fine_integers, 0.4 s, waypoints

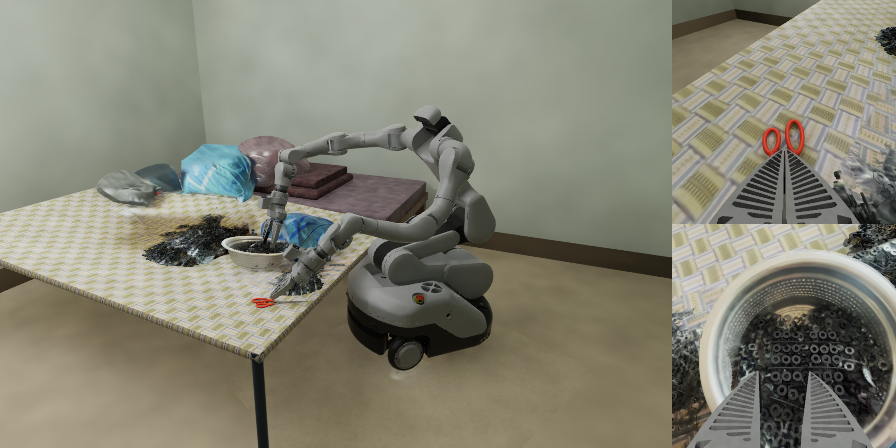R 673 -228 71, 31 17 -94, 36 -93 -5, 61. L 744 195 31, 69 -19 -69, -26 -97 1, 0. Camera 1015 1628 841, -32 -88 -34, -94 34 0
67264,-22801,7133,-29410,-5274,-5151,6100,74386,19464,3086,27720,-3659,11750,0

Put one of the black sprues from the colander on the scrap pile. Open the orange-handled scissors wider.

67251,-23132,6122,-29163,-5176,-4938,6105,75021,19297,3008,27746,-3710,11823,0
